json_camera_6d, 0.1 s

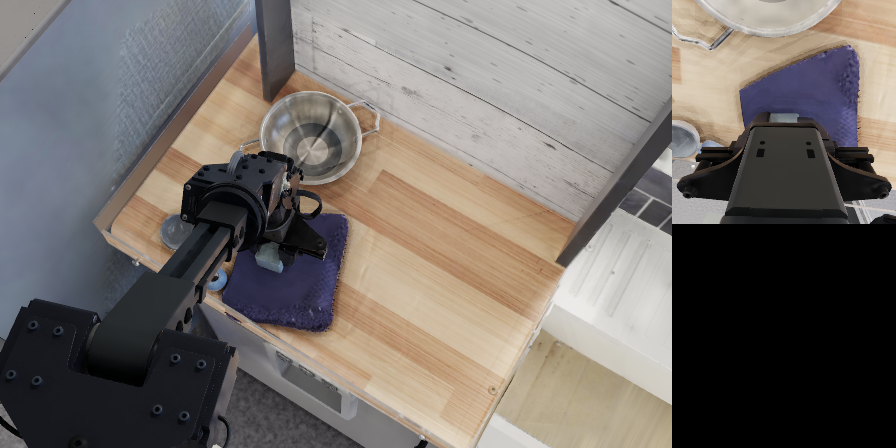R -57 21 779, 0 35 94, 93 34 -12, 24. Camera 763, 0 -35 -94
{"arm": {"position": [-0.057, 0.021, 0.779], "rotation": [0.362, -0.875, 0.322, 0.932, 0.340, -0.124], "gripper": 0.024}}

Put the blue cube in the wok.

{"arm": {"position": [-0.052, -0.003, 0.751], "rotation": [0.363, -0.873, 0.326, 0.932, 0.341, -0.124], "gripper": 0.000}}
